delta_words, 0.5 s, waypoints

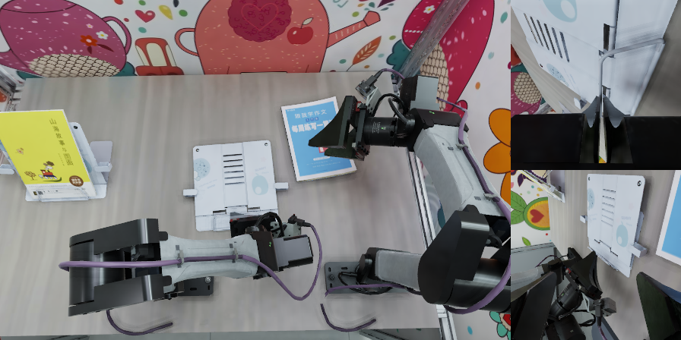R 143 637 293, -84 47 28, 52 85 12, 86. L -52 765 165, -12 74 66, 6 67 -74, 3. Camera 810, -1 94 35, 100 1 0

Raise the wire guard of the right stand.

R open 1 L right 1 up 13 near 5 tipaway 19 ccw 1 tipleft 1 close 3
